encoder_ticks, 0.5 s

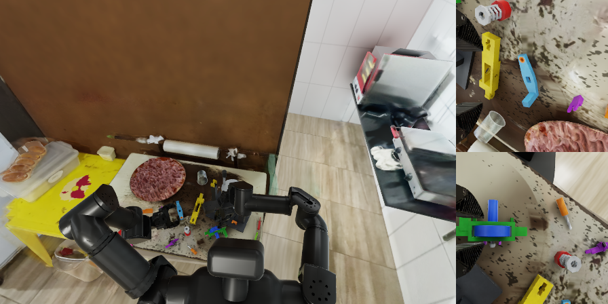R joints -86 -19 92 -103 -26 53 58, 383 76 109, -13 26 -96, 90 43 -1, 30. L joints 23 143 -22 -134 -116 9 -21, 409 305 143, 60 -24 -76, 78 36 51, 64. Camera -121 26 1207, 68 1 -73, 4 -100 2
1068,1837,3100,874,1747,2655,2708,30,2305,3675,1799,528,728,2154,1814,64

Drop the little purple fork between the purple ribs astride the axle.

1068,1837,3100,874,1747,2655,2708,31,2319,3678,1824,598,841,2147,1926,64
